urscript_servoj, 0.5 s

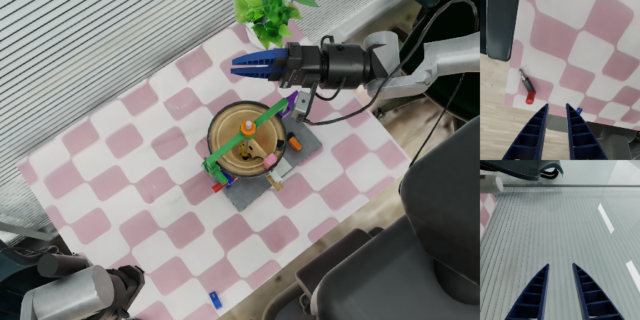R joints -43 -60 65 -100 125 29 3, 472 -23 320, 54 83 9, -6 -7 100, 33. L joints -22 94 -41 -104 97 65 53, 257 402 126, -9 -13 -99, 39 -92 9, 24. Camera 153 208 1120, 20 -15 -97, -59 -81 0
servoj([-0.7576, -1.0533, 1.1283, -1.7389, 2.1779, 0.5033, 0.0554]) # right
rq_move(174) # right
servoj([-0.3912, 1.6449, -0.7188, -1.8099, 1.6871, 1.1381, 0.9228]) # left
rq_move(195) # left

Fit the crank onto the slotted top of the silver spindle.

rq_move(173) # right
servoj([-0.3791, 1.3893, -0.7099, -1.3018, 1.6662, 1.2912, 1.0533]) # left
rq_move(199) # left
